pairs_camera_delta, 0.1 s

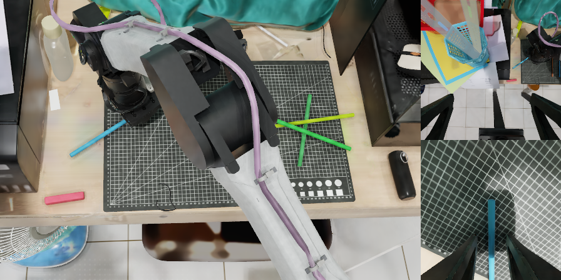R -130 -55 920, 3 31 95, 63 73 -26, 34. L -323 -91 435, -14 -7 99, 99 -3 13, 90. Camera 845, 11 -40 -91

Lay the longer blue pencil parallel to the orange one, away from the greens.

R: position x=+0 y=+1 z=+0 rotation rx=-0.3 ry=+0.0 rz=-0.3 grip=-4 | L: position x=+0 y=+0 z=+0
